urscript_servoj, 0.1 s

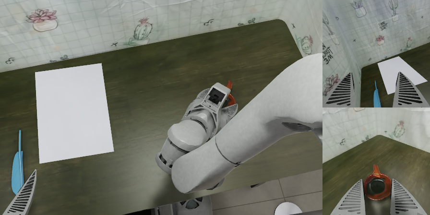R joints 22 -20 -152 -128 165 73 -59, 519 -289 53, 53 -49 -69, -68 -73 0, 76. L joints 154 -17 -3 -168 28 19 -28, 367 252 201, 94 -2 -35, -12 -95 -29, 119. Camera 194 -65 886, 37 -6 -93, -16 -99 0
servoj([0.3782, -0.3559, -2.6516, -2.2299, 2.8748, 1.2723, -1.0243]) # right
rq_move(94) # right
servoj([2.6845, -0.2976, -0.0570, -2.9315, 0.4835, 0.3299, -0.4857]) # left
rq_move(3) # left

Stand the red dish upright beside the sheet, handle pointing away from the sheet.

servoj([0.3860, -0.2963, -2.6580, -2.2513, 2.8378, 1.2499, -1.0022]) # right
rq_move(105) # right
